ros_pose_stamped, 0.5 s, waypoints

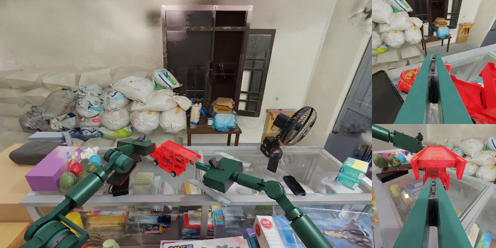R 655 -61 119, 63 75 -20, 76 -65 0, 0. L 856 193 112, 89 -29 -35, -31 -95 0, 0. Base. Camera 46 -1 614, 90 0 -44, 0 -100 0
right_pose: {position: {x: 0.6545, y: -0.0607, z: 0.1189}, orientation: {x: -0.702, y: -0.324, z: -0.574, w: 0.268}}
right_gripper: {position: 0.0000}
left_pose: {position: {x: 0.8556, y: 0.1929, z: 0.1119}, orientation: {x: 0.811, y: -0.131, z: 0.563, w: 0.090}}
left_gripper: {position: 0.0000}
base: {forward: 0.0000, left: 0.0000, turn_left: 0.000}

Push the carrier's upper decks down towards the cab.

right_pose: {position: {x: 0.6733, y: -0.0444, z: 0.1395}, orientation: {x: -0.692, y: -0.316, z: -0.588, w: 0.274}}
left_pose: {position: {x: 0.8555, y: 0.1930, z: 0.1119}, orientation: {x: 0.811, y: -0.131, z: 0.563, w: 0.090}}
base: {forward: 0.0000, left: 0.0000, turn_left: 0.001}
